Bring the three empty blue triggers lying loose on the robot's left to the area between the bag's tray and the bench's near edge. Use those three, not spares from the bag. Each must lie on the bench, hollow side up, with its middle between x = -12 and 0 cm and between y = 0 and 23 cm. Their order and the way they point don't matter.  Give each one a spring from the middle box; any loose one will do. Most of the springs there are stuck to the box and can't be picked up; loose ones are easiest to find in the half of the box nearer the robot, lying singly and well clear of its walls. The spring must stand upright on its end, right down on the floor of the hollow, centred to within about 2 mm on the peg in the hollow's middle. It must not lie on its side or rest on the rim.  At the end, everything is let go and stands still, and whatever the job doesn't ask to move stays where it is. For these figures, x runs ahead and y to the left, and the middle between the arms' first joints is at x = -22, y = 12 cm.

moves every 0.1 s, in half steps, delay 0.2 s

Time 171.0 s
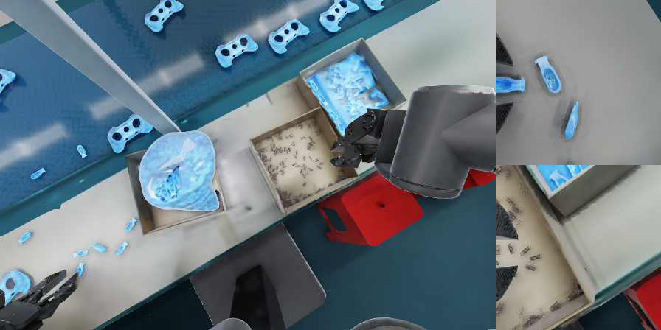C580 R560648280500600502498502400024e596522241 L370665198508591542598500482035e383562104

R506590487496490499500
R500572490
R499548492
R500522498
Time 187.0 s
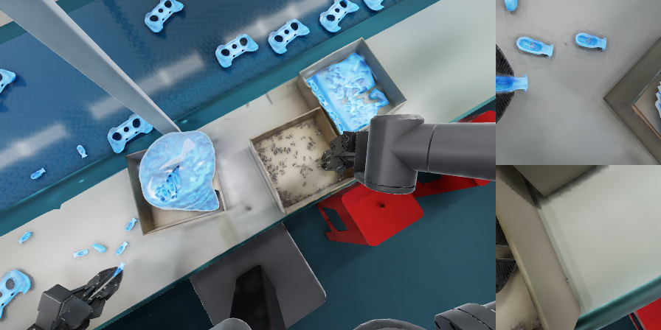C580 R561672279500600500500500400012e595538250 L407660201519591538589500455016e376560109

R496500501
R490500500
R486500500
R488502500
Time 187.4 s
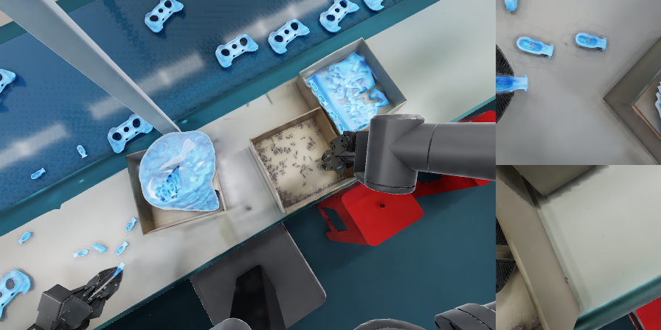C580 R561672279500600500500500400012e595538250 L407660201519591538589500455016e376560109

R494502499
R496504499
R496504499
R498504500
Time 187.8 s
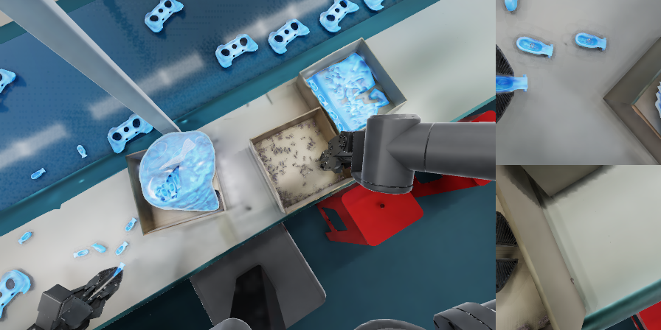C580 R560672279500600500500500400012e595539250 L407660201519591538589500455016e376560109

R500500500
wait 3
R500500500500500500488
R500500500500500500488
R500500500500500500494
hold
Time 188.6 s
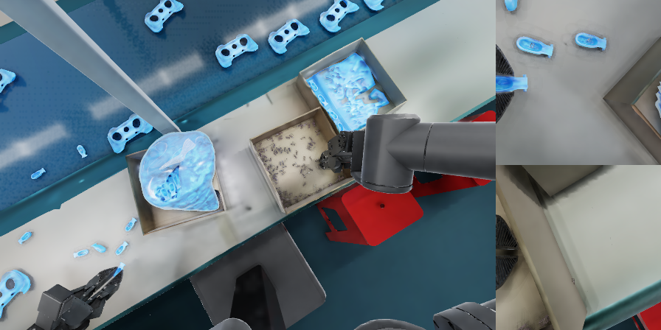C580 R560672279500600500500500400005e595539250 L407660201519591538589500455016e376560109

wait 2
R500494500
R500488500
R500482500
R500480502
R500488502
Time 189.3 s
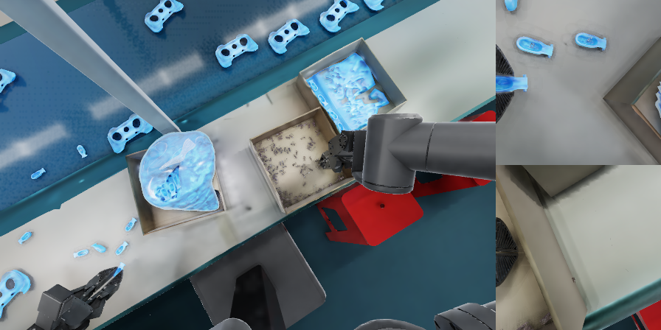C580 R560671279500600500500500400003e595538250 L407660201519591538589500455016e376560109

R500494502
hold
hold
hold
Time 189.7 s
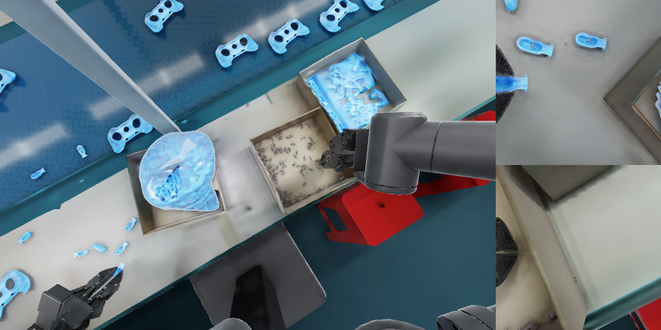C580 R560669279500600500500500400003e596537249 L407660201519591538589500455016e376560110

hold
R500482500 L506500501500502500490
R500466500 L514500500500504500490
R494452497501528494498 L534500501500508500490
R487444494500554490498 L548500503500510500490
R474446500500562490498 L568498504500516498490
R476466509501540494498 L546498505500512500490
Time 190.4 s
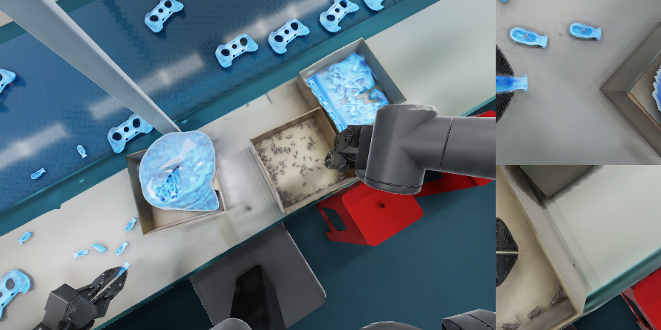C580 R561662277504600498485499401003e596535247 L412660202519591537588501452016e374560112

R478466509501548494498 L550496506500512500490e490530529
R479458495496572489498 L571498509500516500490e523582510
R470448495492586487498 L597496515502520498490
R459448488486594486498e486516524 L598500519503518496490
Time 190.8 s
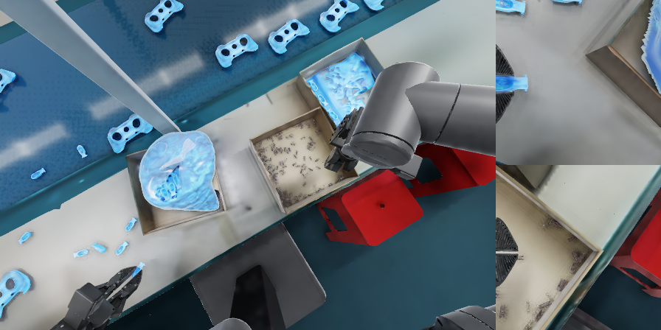C580 R557654275509599495450500413003e595538250 L422661201522591534583501444016e370564120

R451450476480600485498 L591508516501516496490
R442456467474606484498 L567524512503512496490
R438462456470608485498 L549534510503510496490
R434470445465604489498 L526544500498506500490
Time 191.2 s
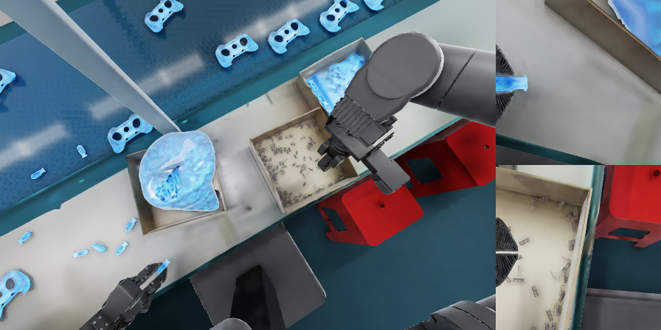C580 R550647273509598484415499447003e594539252 L439662204527591532576501435016e378583124

R440482440467592491498 L518542503
R440494440472574498498 L510532503
R434498441473566504498 L506522501
R430500441475564506498 L504510503e495498507
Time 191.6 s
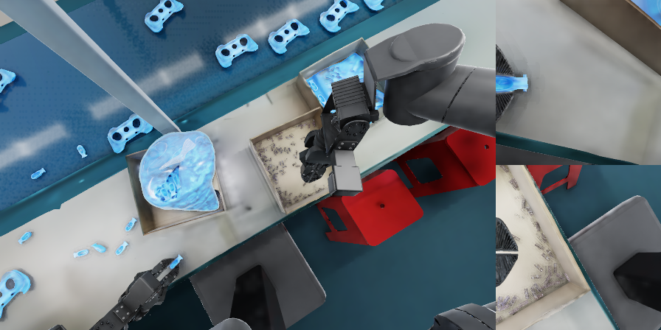C580 R535641264494592462401499513003e595538250 L444670204528591531573500432016e380588127

R428504438474562508498 L504502503e493496507
R425506436476560512498 L500502500
R425510436478560515498e512500477
R421512431477556517498e509508483
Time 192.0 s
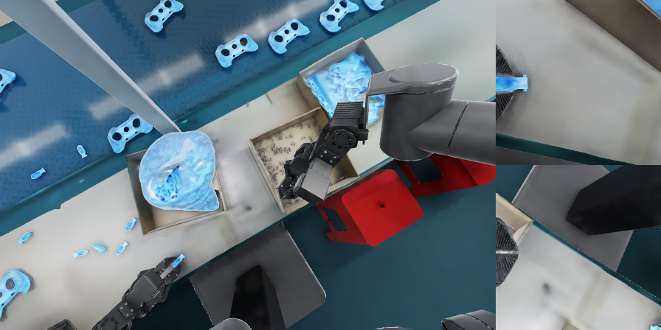C580 R519641253467583455418498557003e597535246 L445671205529591531573500432016e379589128

R415512434479554519498
R411518432483550522498
R410524426482546524498
R409532421482540526498
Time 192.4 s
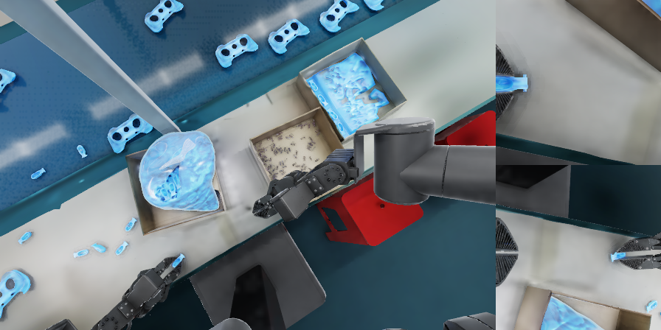C580 R501643243439571466449497586003e597538245 L445672205529591531573500432016e379589128

R405536419484536526498
R405542419486532526498
R403544418488528526498
R416542426492522523498
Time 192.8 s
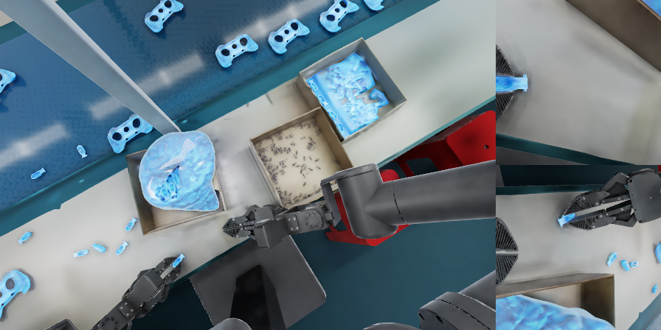C580 R480649232418555483478497598003e591553254 L445672205529591531573500432016e379589128

R429534433493518519498
R453526450496512514498 Le491494505
R469516465497508510498e456556499 Le491494507
R486510484e475526502
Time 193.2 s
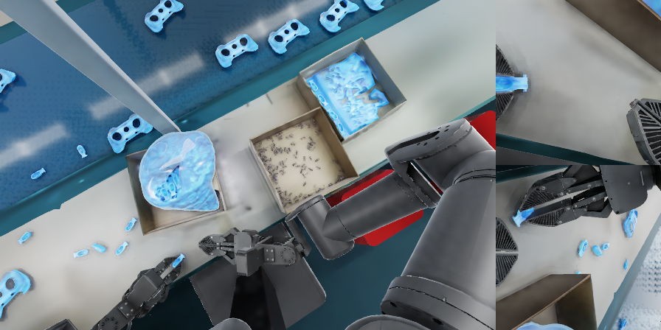C580 R464656221409540497496499600003e578577260 L445672205529591531573500432016e379589128

R496504487
R501502496
hold
hold
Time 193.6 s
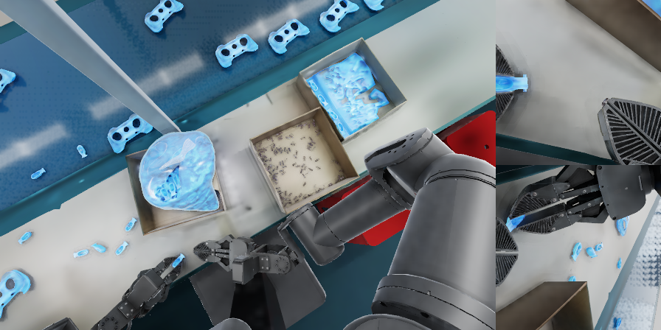C580 R461657218407537499499500600003e573583260 L445672205529591531573500432016e378588129

hold
L500502498500500500514
L500502498500500500512
L500502500500500500510
L500500500
hold
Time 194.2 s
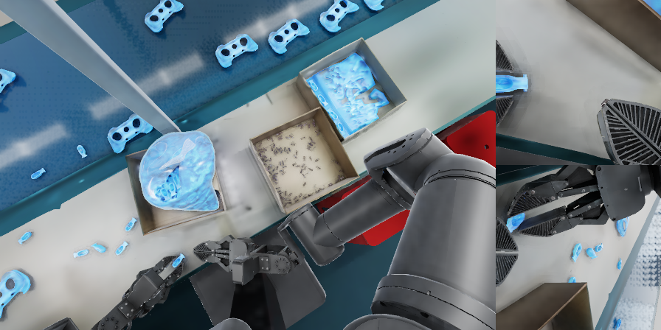C580 R461657218407537499499500600003e573583260 L445672205529591531573500432025e378588129

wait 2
R493502493500500502498 L497488495
R486504488501500506498 L493476493
R468506473500498512498 L486466486514500488500
R457510463500498516498 L479462481526500478500
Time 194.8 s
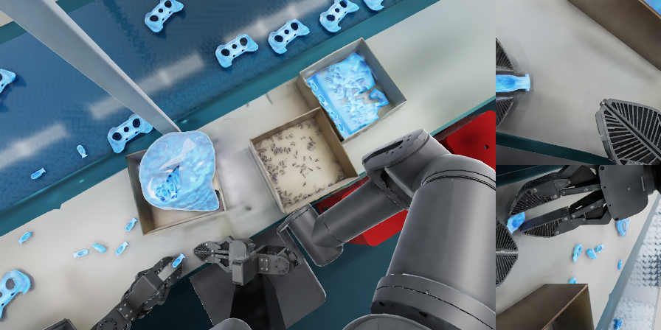C580 R461658217407536499499500600003e571585259 L444671204529591531573500432027e377585128

R445512451499500520498 L464474460533502469500
R442516445499500522498 L468484461536502465500e461370490
R463510462500498514498 L474490462529502472500e478420499
R471514477501500508498 L472490457527502472500e490456498
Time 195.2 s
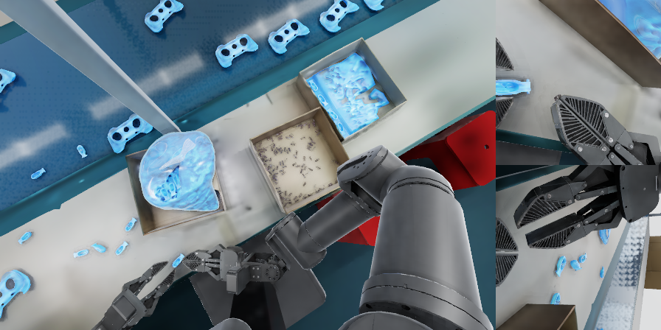C580 R452660209403525499499500600003e563595256 L442664203542578546573501432027e368565123

R466516483501500508498 L474494462526500474500
R466516483499500506498 L482500473519500481500
R479516495 L489504482510500487500
R490508500 L497498495505500495500
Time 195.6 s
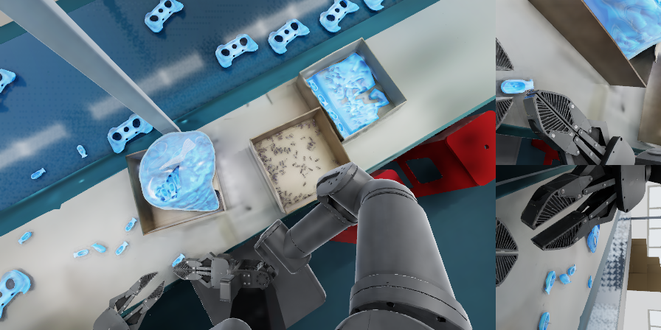C580 R445663204402518498498500600003e555603250 L437661197556558560573501431027e366556122

R496502501
L504498501
hold
hold
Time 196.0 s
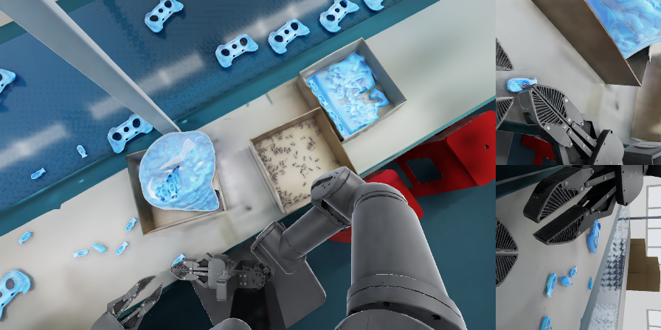C580 R443664203402518498498500600003e553604249 L436661196558554561573500431027e367558121

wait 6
R502502502
R503506505
R505508507
R505510505
R504508503
R502506502
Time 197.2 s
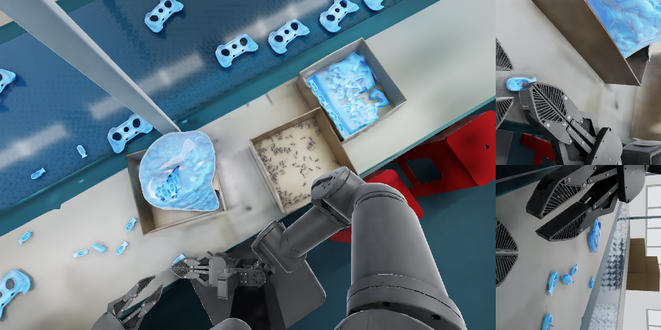C580 R444665204402518498498500600003e553605249 L436661196558554562573500431027e367558121

R502502502
R502504502
R502504502
R502504502
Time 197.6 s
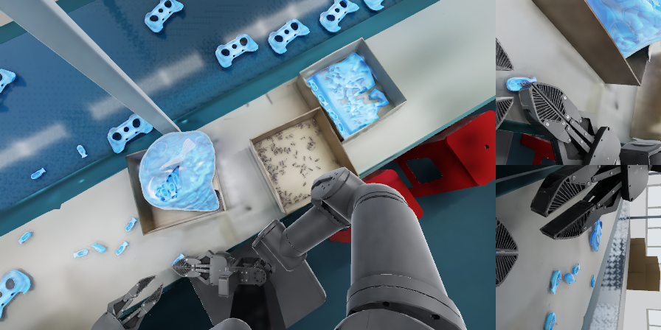C580 R444666205402518498498500600003e553605249 L436661196558554562573500431027e367558121

R502504502
R504506503
R504506503
R504508503
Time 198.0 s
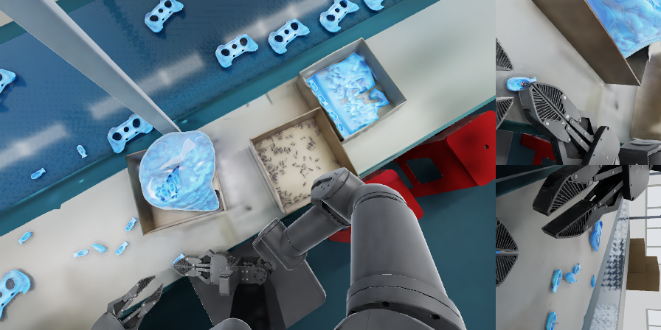C580 R444667205402517498498500600003e553605248 L436661196558554562573500431027e367558121

R500500500
R500500500500500500498
hold
R502502502
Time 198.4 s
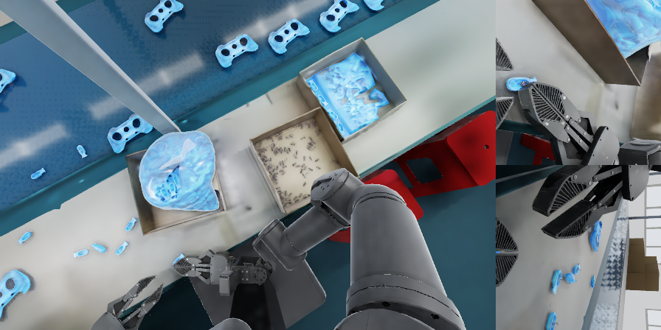C580 R444667205401517498498501600003e553605248 L436661195558554562573500431027e367558121

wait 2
R500502500
R498502498
R496502497
R496502497
R498504500
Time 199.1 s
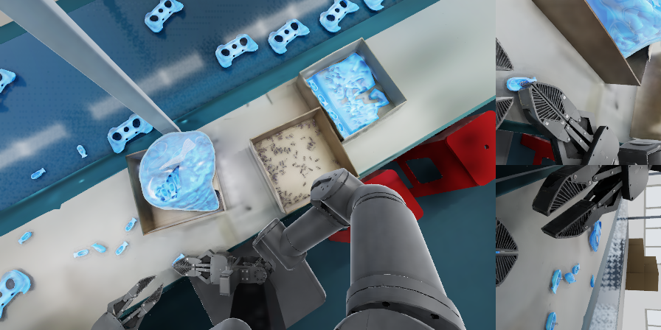C580 R444667205401517498498501600003e553605248 L436661196558554562573500431027e367558121

R498504500
R500504500
R500502498
R500504500
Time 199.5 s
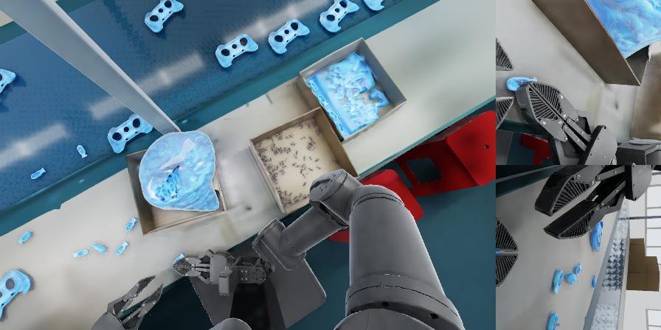C580 R444668204401517498498501600003e552606248 L436661196558554562573500431027e367558121

R500506500
R500506500
R500508500
R500500500
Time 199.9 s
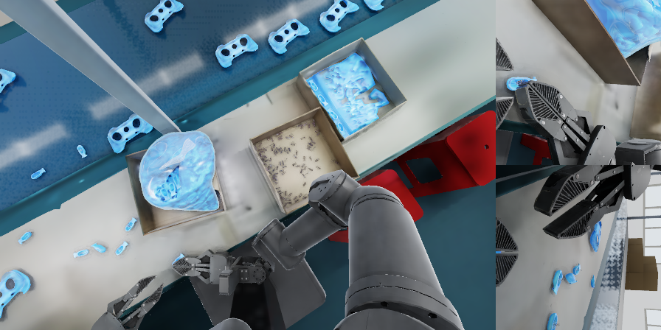C580 R443668204401516498498501600003e552606247 L436661195558554562573500431027e367558121

hold
hold
hold
hold
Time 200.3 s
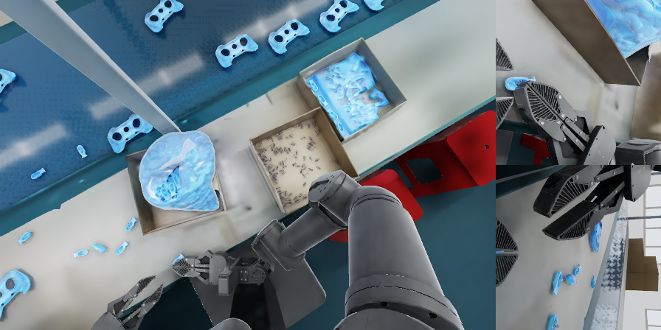C580 R443668204401517498498501600003e552606247 L436661195558554562573500431027e367558121

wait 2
R500502500500500502522 L490500502500500500507
R500502500500500502522 L479500507498500502507
R514494498500500500518 L451498515493500507506
R529486498500500500507 L430498520490500511500
R560476515499494494500 L409494528490502515500
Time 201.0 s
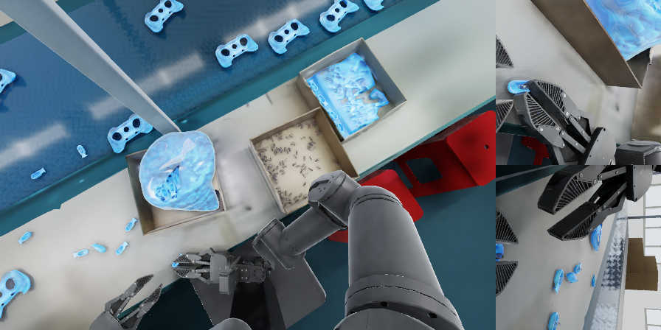C580 R444668205401516498498501600019e553605248 L434661196557555561573499432032e367557122

R582466533500490488500 L396496531486502514500
R596458559503486482500 L387494535487502516500
R596452571503482478500 L387494535487502516500
R597450582506482477500 L383494535487502516500
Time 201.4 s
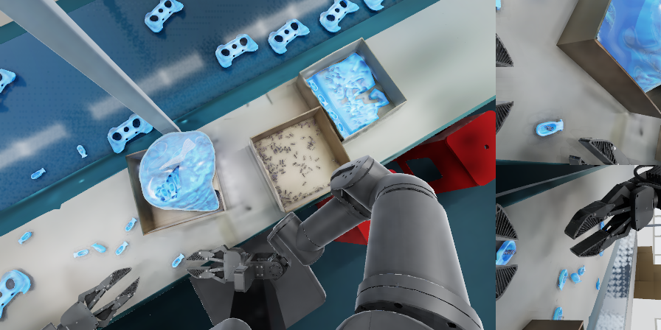C580 R457663208403523492492501600023e564595254 L416661201553565554572499431034e364548125

R596450584508482477500 L381494536487500516500
R596452584508480475500 L381494536487500516500
R596452586510480475500 L383492539489502517500
R594452585512480477500 L382492541490500515500
